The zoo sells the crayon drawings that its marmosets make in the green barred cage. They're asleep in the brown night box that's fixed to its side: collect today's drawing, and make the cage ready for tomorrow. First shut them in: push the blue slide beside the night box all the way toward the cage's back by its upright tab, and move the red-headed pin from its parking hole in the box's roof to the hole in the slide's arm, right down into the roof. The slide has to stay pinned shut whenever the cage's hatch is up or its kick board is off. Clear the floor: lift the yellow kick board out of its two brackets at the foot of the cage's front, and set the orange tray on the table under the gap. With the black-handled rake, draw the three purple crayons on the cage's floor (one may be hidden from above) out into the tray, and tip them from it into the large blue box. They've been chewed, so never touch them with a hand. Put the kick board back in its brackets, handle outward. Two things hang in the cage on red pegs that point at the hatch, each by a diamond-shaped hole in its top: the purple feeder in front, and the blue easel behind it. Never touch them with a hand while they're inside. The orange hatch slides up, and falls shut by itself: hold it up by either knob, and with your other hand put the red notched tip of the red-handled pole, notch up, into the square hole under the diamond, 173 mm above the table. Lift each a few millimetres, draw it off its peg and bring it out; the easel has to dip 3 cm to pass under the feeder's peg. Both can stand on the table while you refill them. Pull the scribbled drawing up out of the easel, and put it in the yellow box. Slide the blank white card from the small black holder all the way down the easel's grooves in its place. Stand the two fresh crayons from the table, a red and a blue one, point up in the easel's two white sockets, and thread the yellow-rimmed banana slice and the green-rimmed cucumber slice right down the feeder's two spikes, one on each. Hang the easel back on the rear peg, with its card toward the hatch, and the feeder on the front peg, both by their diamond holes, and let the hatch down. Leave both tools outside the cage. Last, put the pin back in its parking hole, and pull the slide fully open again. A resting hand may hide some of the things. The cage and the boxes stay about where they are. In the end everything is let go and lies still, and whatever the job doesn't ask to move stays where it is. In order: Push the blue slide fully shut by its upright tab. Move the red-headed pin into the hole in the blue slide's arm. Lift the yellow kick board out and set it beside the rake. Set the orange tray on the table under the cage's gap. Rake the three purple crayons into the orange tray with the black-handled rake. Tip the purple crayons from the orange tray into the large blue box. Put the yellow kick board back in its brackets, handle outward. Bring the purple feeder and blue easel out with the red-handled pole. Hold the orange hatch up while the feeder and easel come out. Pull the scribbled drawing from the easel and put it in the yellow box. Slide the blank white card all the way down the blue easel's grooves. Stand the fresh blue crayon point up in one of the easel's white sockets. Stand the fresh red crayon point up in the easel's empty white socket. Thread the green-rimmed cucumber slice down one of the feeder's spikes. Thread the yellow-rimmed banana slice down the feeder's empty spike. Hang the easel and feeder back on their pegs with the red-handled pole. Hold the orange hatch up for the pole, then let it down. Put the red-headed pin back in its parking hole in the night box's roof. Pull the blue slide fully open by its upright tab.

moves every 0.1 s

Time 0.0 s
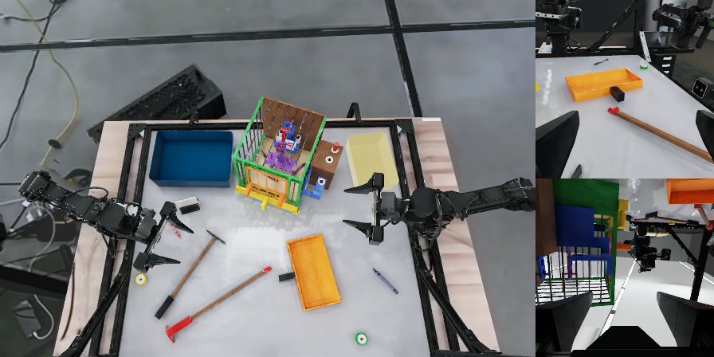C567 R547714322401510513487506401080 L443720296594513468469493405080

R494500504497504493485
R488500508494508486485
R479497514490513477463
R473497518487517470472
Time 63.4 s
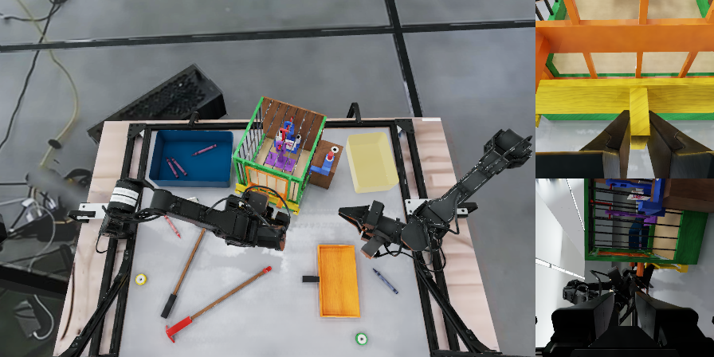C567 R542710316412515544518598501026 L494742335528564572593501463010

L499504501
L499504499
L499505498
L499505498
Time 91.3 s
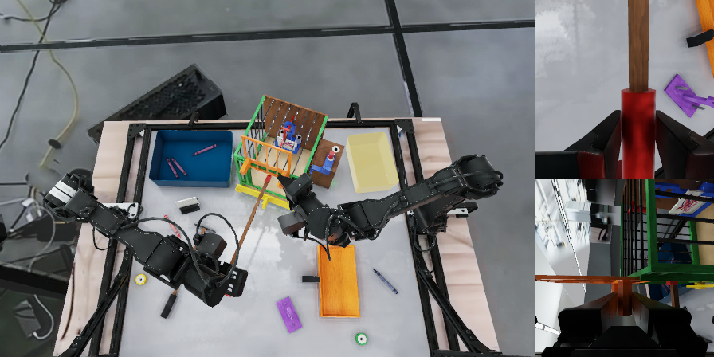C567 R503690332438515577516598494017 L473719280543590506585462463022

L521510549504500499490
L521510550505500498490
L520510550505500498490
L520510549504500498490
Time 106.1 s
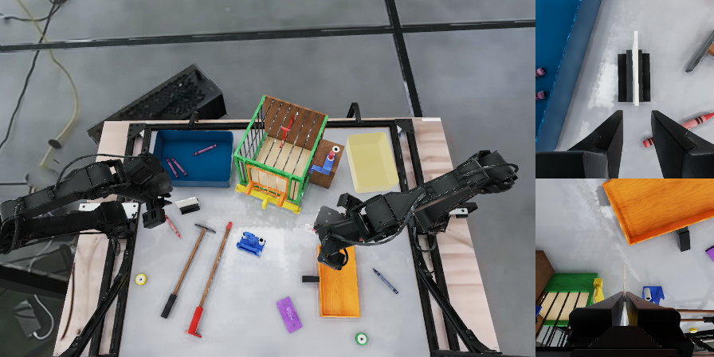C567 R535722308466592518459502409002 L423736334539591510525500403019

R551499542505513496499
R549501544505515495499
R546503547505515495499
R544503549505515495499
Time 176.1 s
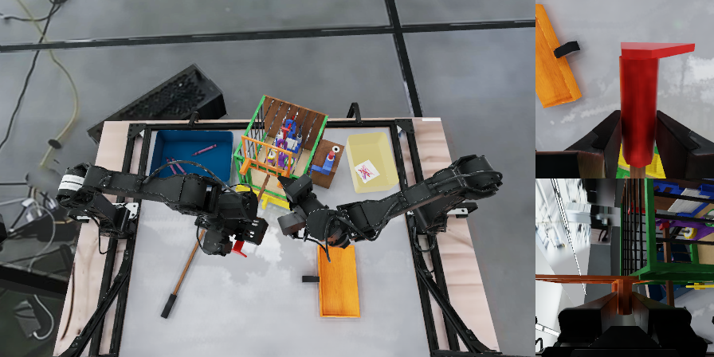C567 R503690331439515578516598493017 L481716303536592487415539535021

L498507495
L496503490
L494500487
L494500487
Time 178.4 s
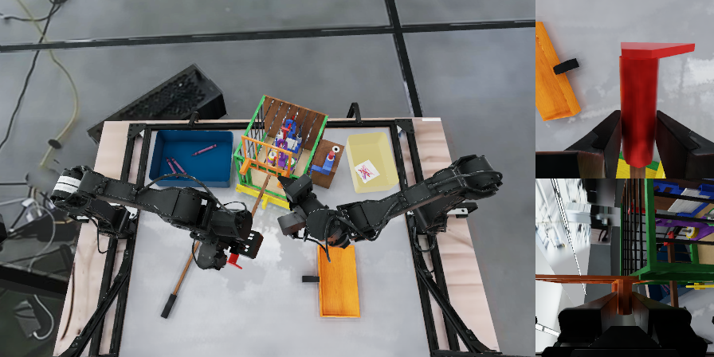C567 R503690331439515578516598493017 L478717295536592487415539536021

L489500475
L482500458
L478500447
L477510446500500500490
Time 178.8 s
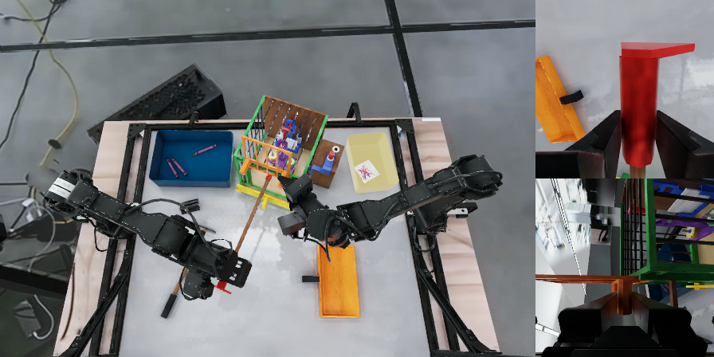C567 R503690331439515578516598493017 L472717281536592487415539536021

L478519449
L481540459499501501490
L484554466499502501490
R500512500 L485562470496509503490
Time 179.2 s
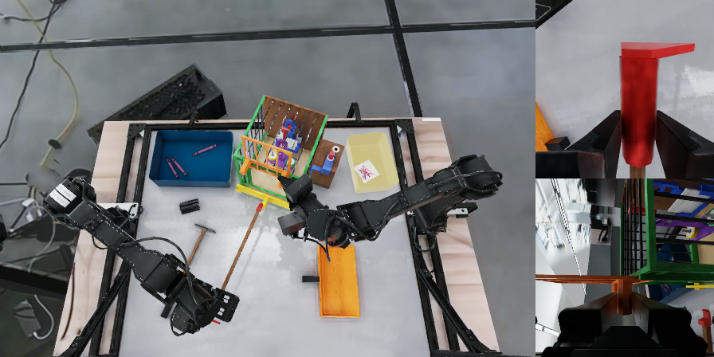C567 R503691331439515578516598493017 L463734262536592485416539538021

R500526500 L484560469493515504490
R500543500 L489548479495512503490
R500551500 L493537488497507502490
R500557500 L498521496
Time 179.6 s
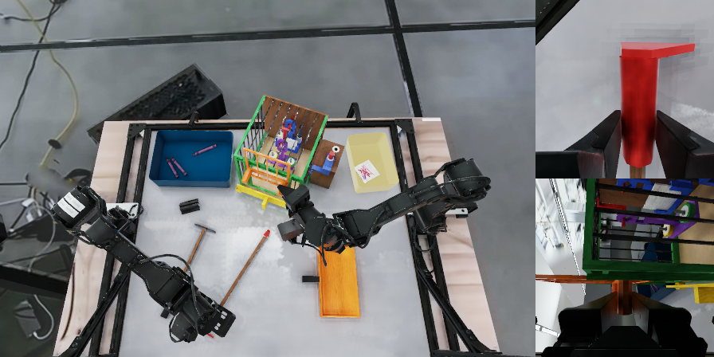C567 R503705331439515578516598493017 L460750255530592475421538547021

R500557500 L499512500
R500547500 L501504500
R500538500 L501503500
R500522500 L500502500500500500514
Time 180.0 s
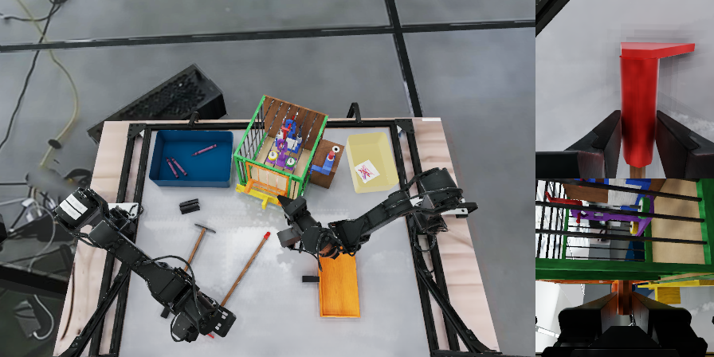C567 R503725331439515578516598493017 L460753255529592474421539547022

R500511501 L500501500500500500513
R500505500 L497493503500500500511
R500503500 L495484505
R501501500500500500519 L493480506
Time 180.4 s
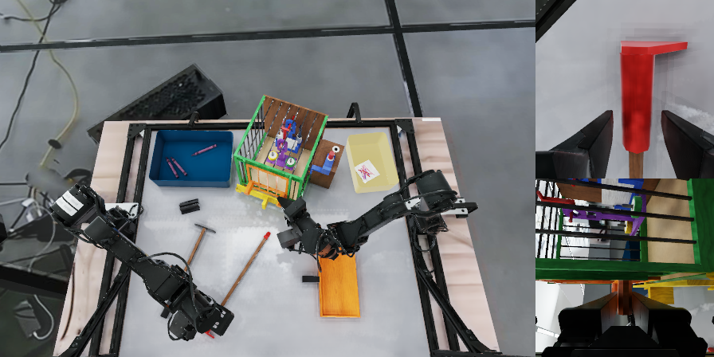C567 R503727331439515578516598493017 L458749256529592474421539547033

R501501500500500500519 L493480506
R505500494500500500516 L496488503
R510499488 L499496501
R513498485
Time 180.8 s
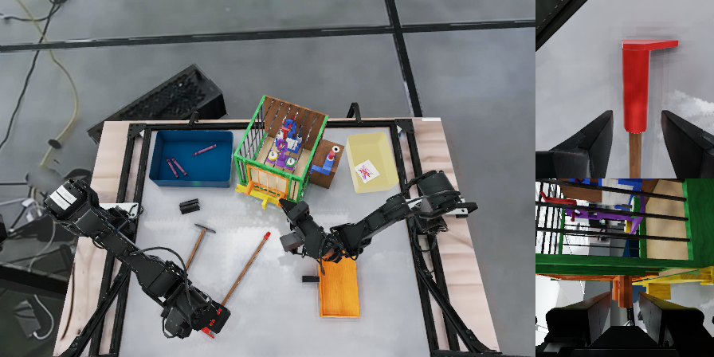C567 R505726329439515577516598494034 L457745257529592474421539547033

R513497485
R521498492496501501500
R529499499492502503500
R546499503486503506500
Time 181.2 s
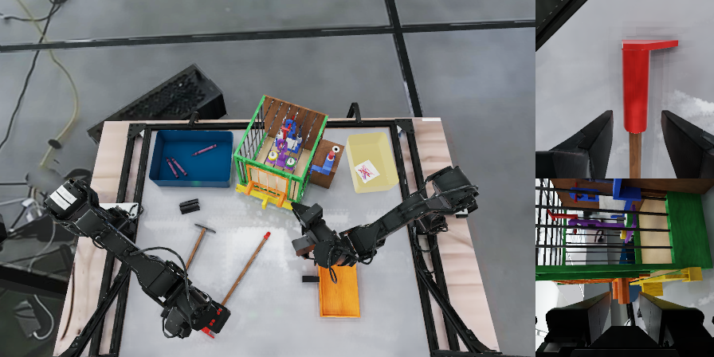C567 R515725326439519577513598486034 L457745257529592474421539547033

R558497503482503508500
R563498505481503508500
R561498505481503509500
R562496510475504511500
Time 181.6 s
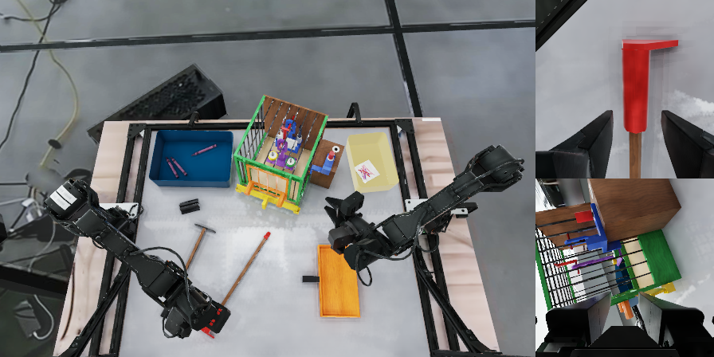C567 R539723328439532573500592460034 L457745257529592474421539547033

R563495516470505513500
R553495524466506514500
R542495528466505514500
R523495528470504513500
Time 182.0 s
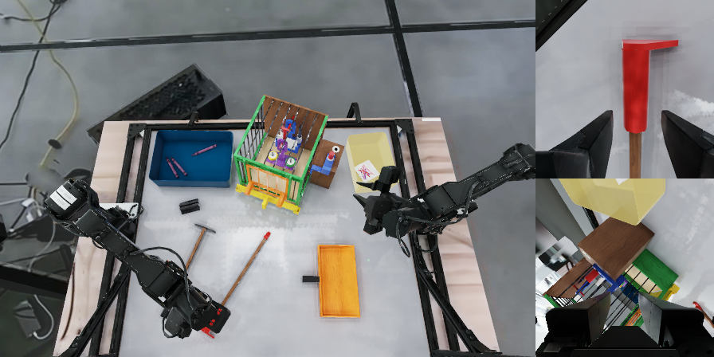C567 R559720338437550559479562424034 L457745257529592474421539547033

R510494527474504512500
R498494526478503511500
R492494526479502510500
R479491532478503512500
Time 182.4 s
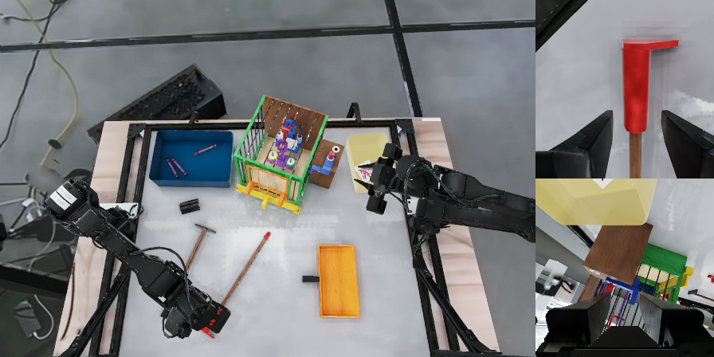C567 R559717347432556547469535412034 L457745257529592474421539547033

R468489538475503514500
R469491534479502512500
R475495526483502508500
R487499513491501503500
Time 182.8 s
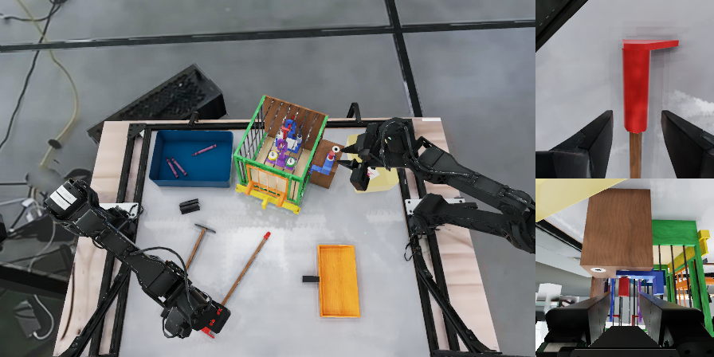C567 R547715361425558531462501407034 L457745257529592474421539547033

R495499504497500501500
hold
hold
hold
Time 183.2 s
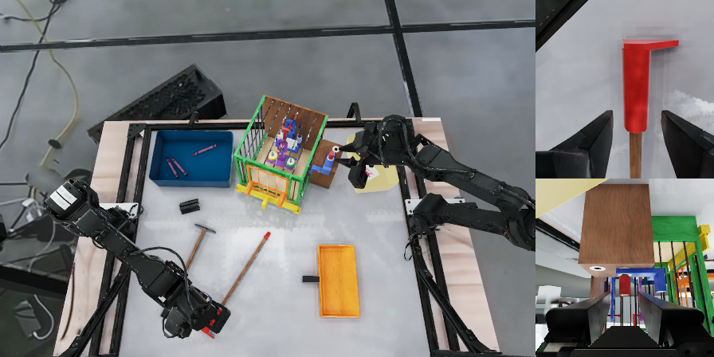C567 R546715361425559530463500407034 L457745257529592474421539547033

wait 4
R495504503
R489509505
R486511506
R485511506
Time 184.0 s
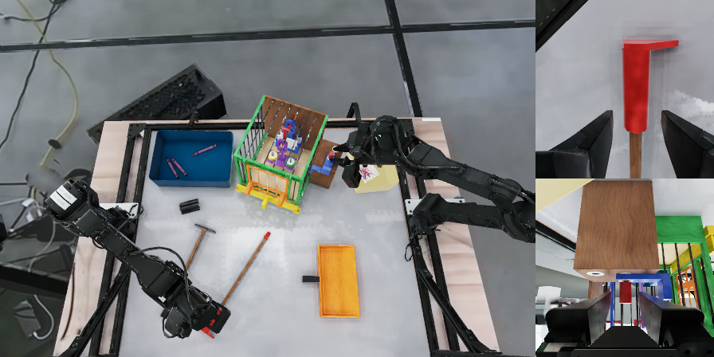C567 R542718363425559530463500407034 L457745257529592474421539547033

R491507504500501500466
R497502501500501501466
R500500500500500501479
R500501500500500500487
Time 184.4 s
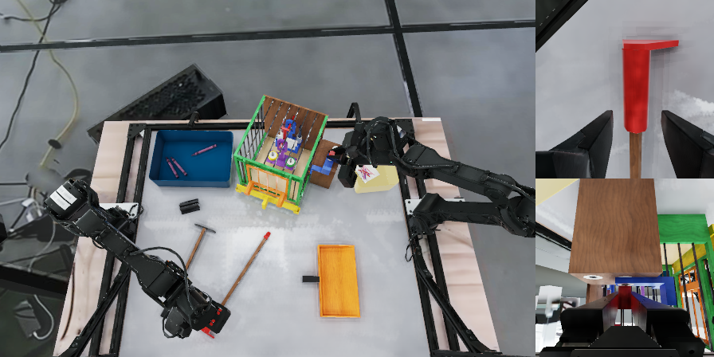C567 R540719364425558531462500408014 L457745257529592474421539547033

R500500500500500500487
R500500500500500500487
R500491500
R501481500
R501473501
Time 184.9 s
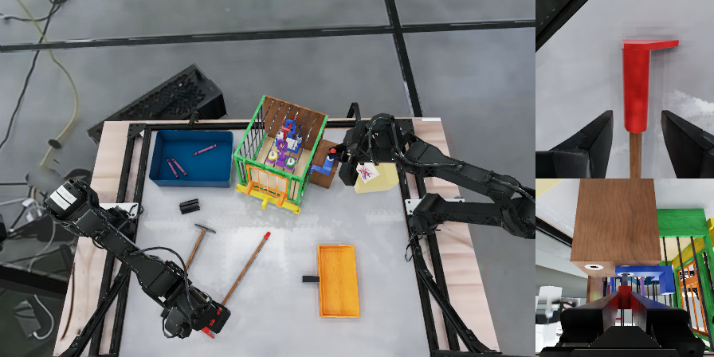C567 R540716364425558531462499408014 L457745257529592474421539547033

R502471503
R509482513
R514494523501500499490
R512506520
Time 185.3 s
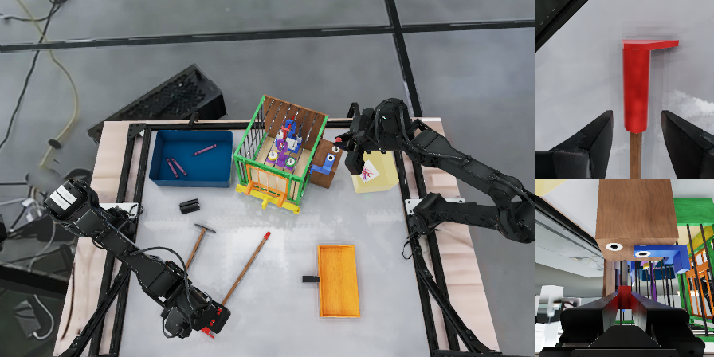C567 R544709369425558531461500408014 L457745257529592474421539547033

R508511512
R503509505
R501503501
hold
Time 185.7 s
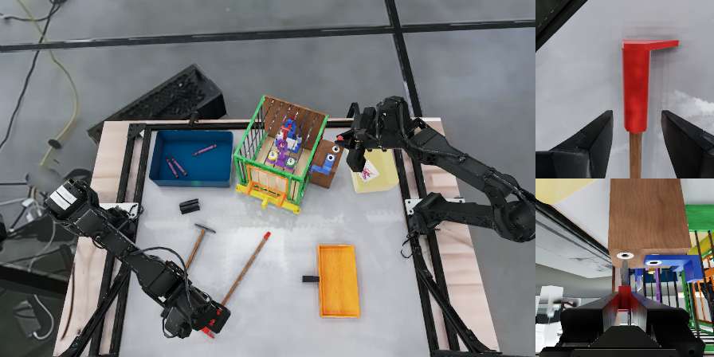C567 R545712372425559531462500408014 L457745257529592474421539547033

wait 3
R499501500
R499503500
R500503500
R500505500
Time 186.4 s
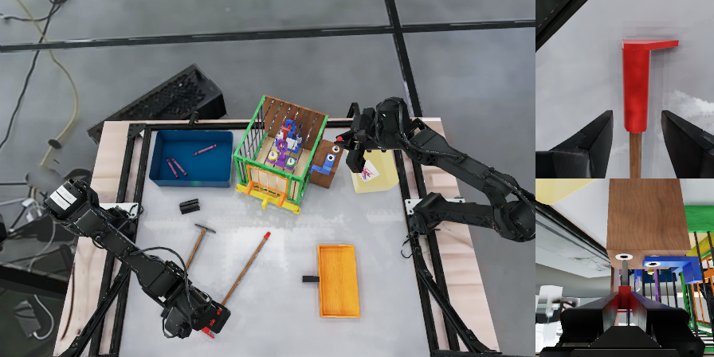C567 R545712372425559531462500407014 L457745257529592474421539547033

R500505501
R500505501
R500505500
R500506500
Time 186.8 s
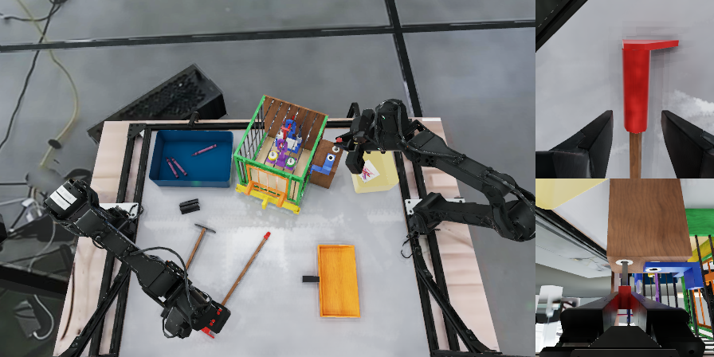C567 R545714372425558531462500407014 L457745257529592474421539547033

R500506501
R500505501
R500505500
R500505500
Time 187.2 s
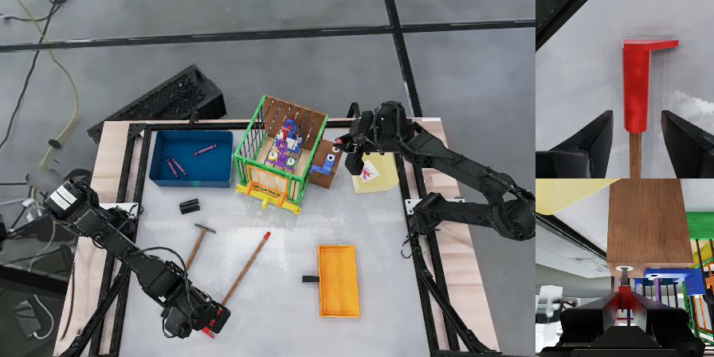C567 R545716372425559531462500408014 L457745257529592474421539547033

R500505501
R500505501
R500505500
R500505500
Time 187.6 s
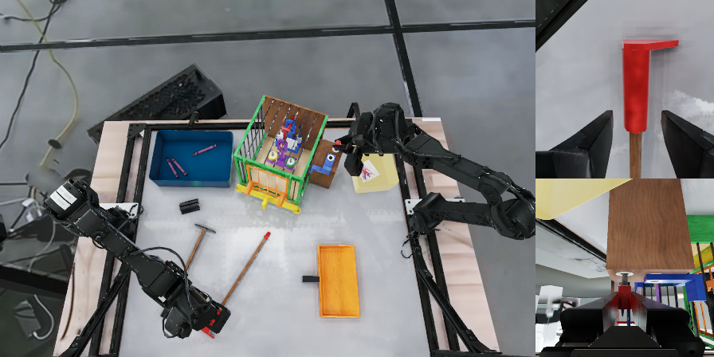C567 R545718372425559531462500408014 L457745257529592474421539547033

R500506500
R500505500
R500504500
hold
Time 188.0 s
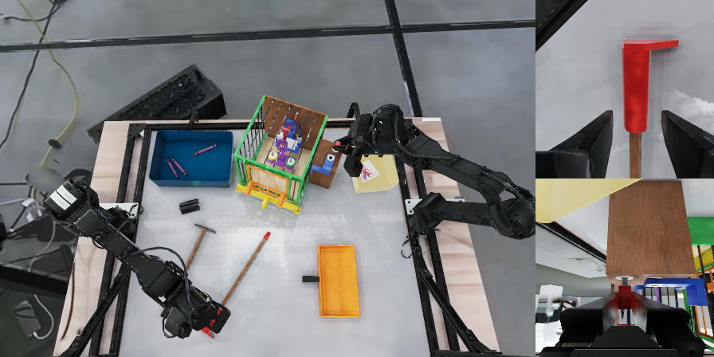C567 R545719372425558531462501407014 L457745257529592474421539547033

R500500500
hold
hold
hold
